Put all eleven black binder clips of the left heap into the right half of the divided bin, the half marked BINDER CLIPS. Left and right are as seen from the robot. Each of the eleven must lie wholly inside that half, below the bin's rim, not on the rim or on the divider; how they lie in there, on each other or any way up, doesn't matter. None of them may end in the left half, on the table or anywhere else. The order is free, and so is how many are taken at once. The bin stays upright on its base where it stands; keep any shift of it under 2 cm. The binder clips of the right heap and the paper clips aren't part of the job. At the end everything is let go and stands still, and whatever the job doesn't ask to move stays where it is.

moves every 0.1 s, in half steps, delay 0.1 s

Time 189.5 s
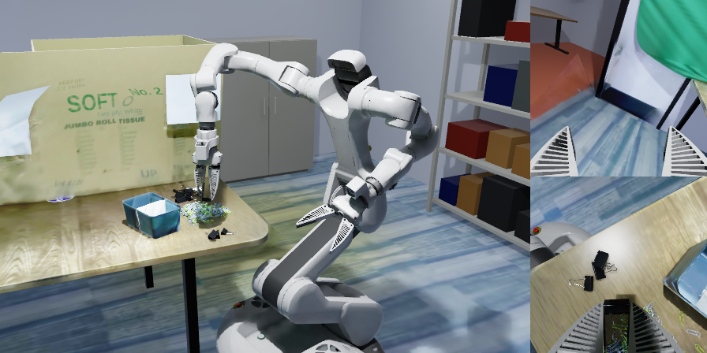C520 R448675665499599487400500510030e463571747 L535668570426538444433469567119e655623682 E500530

R348474547507430500490e508470506
R325468562510412503490e502474494
R307474576515398504490e492488474
R297482589516396505490
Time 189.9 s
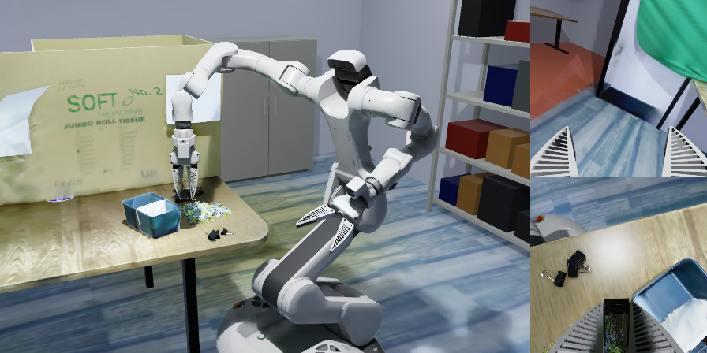C520 R428673663503598481402499482030e463570747 L535668570426538444433469567119e655623682 E500530

R301496601521400505490e466534415
R322520602522416504490e460562396
R342540592520430503490e459594370
R390578575516452502490e469604390
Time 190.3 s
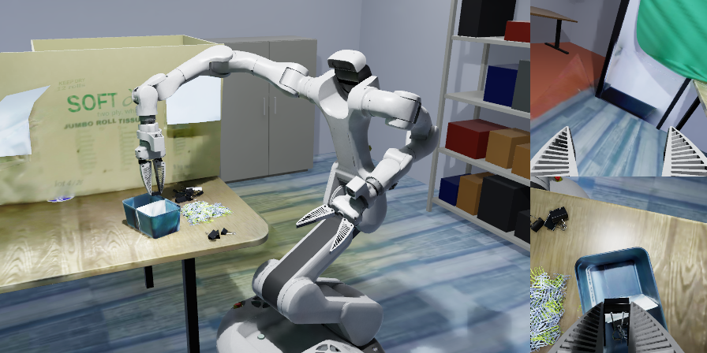C520 R400671669506599485418497443030e459574737 L535668570426538444433469567119e655623682 E500530

R434612556512470501490e483608413
R477620535510486500490e494590448
R504602511504496498490
R504564501
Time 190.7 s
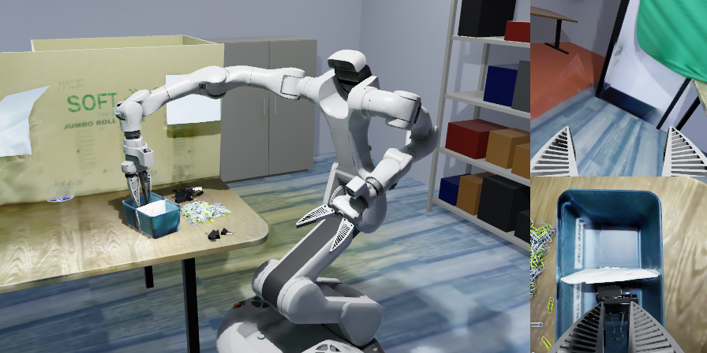C520 R389687677507599492429500430030e456589724 L535668570426538444433469567119e655623682 E500530

R504544505
R500522503502500501518
R498510503502500501518
R496504505502502501515
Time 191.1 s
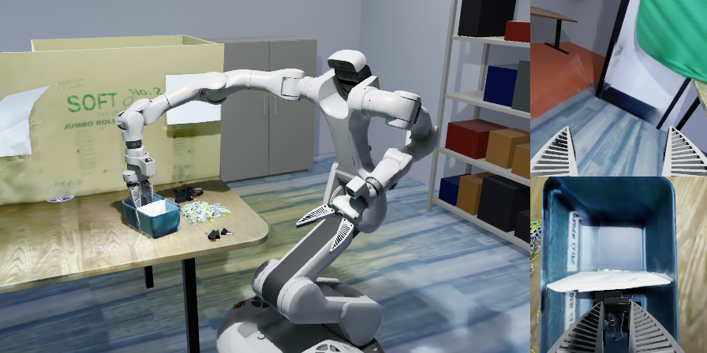C520 R390694676508599492429500429037e456593723 L535668570426538444433469567119e655623682 E500530

R496504505
R498504506
R495502506
R496500505
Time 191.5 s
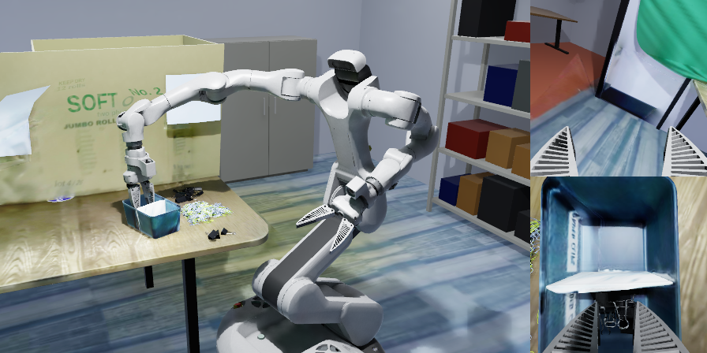C520 R390695677508599492429500430045e456593723 L535668570426538444433469567119e655623682 E500530

hold
hold
hold
hold
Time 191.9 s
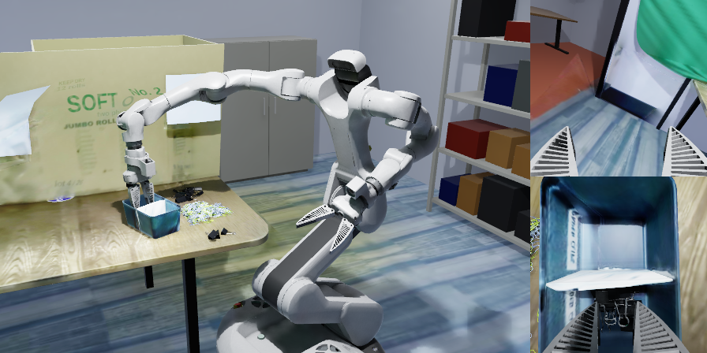C520 R390695677507599493429500430045e456593723 L535668570426538444433469567119e655623682 E500530

R499484502e501496496
R499468502e498488499
R499432502
R499406502
R516406492500498500500
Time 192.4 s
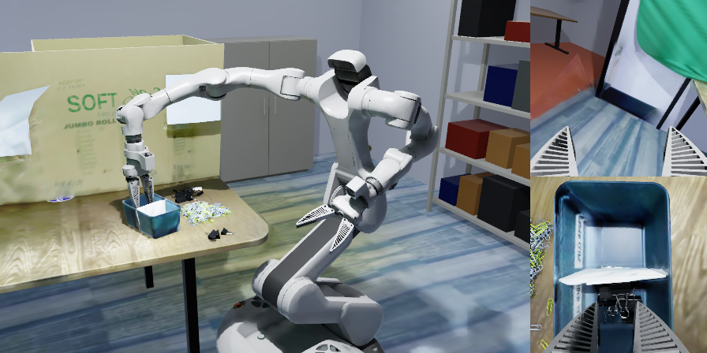C520 R390686678507599493429501430045e456588725 L535668570426538444433469567119e655623682 E500530

R537422487500496500500
R579450477499486502500e518408560
R611470468499480504500e524406568
R631472448496472505500
